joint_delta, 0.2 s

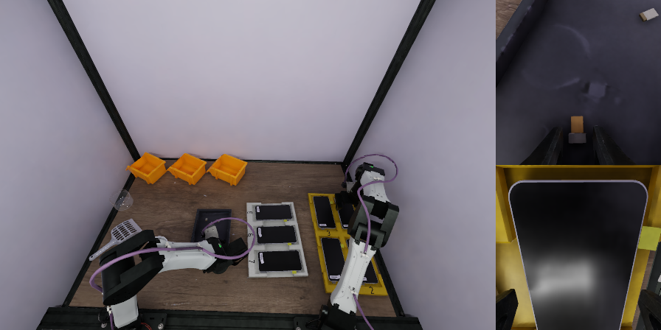R joints -24 141 125 -72 0 -23, 440 -499 34, 1 -1 -100, -2 -100 1, 87. L joints -60 108 57 -35 -40 -82, 255 91 19, 58 28 -76, 42 -91 -2, 21. Camera -83 -48 859, 69 0 -73, 2 -100 1

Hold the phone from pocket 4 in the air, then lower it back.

R499499492503501499501 L499503501496498498493
